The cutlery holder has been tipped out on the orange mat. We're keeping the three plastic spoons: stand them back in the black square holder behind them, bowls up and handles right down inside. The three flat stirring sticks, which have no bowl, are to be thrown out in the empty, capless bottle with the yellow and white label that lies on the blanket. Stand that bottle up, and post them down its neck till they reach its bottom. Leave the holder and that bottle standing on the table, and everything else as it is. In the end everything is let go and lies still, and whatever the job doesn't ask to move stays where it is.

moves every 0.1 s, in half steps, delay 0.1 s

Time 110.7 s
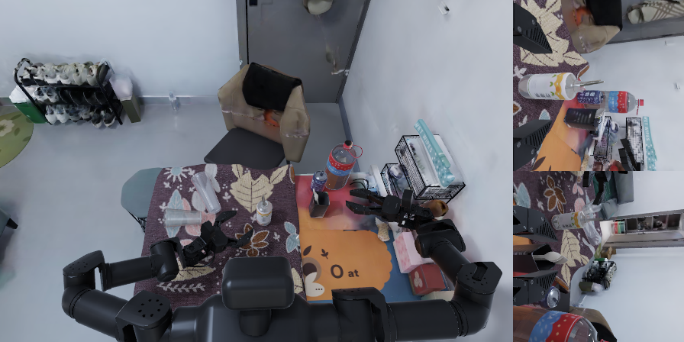C557 R588759388415529545547501588045e632702283 L493777374571526565567501426095e376729297

hold
hold
hold
hold
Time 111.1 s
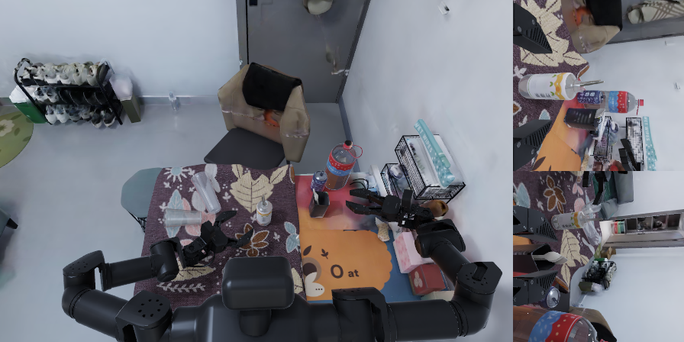C557 R588758388415529545547501588045e632702283 L493777374571526565567501426095e376729297

hold
hold
hold
hold
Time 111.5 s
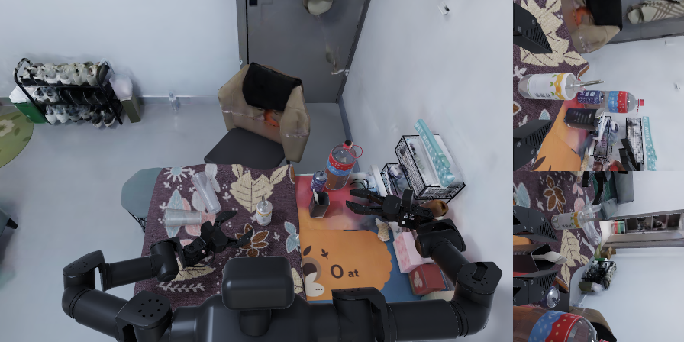C557 R588758388415529545547501588045e632702283 L493777374571526565567501426095e376729297

hold
hold
hold
hold
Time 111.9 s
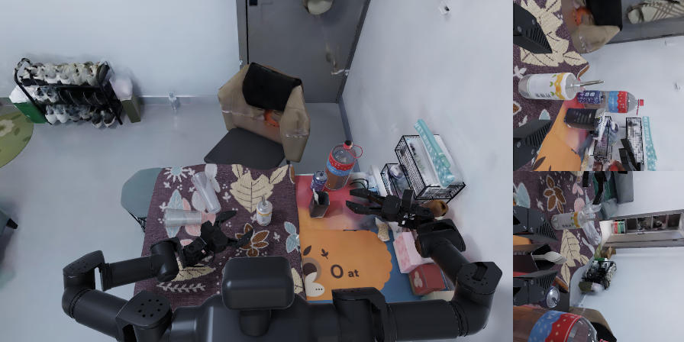C557 R588758388415529545547501588045e632702283 L493777374571526565567501426095e376729297

done
